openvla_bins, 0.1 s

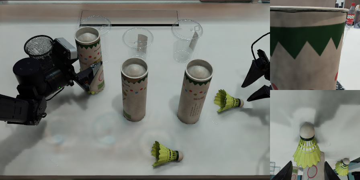R 312 4 772, -53 54 65, 10 81 -58, 42. L -123 -90 792, 72 -53 44, 69 58 -43, 66. Camera 702, -1 -59 -81

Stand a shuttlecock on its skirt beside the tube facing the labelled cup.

125 134 137 128 129 129 120 126 128 128 128 127 127 237
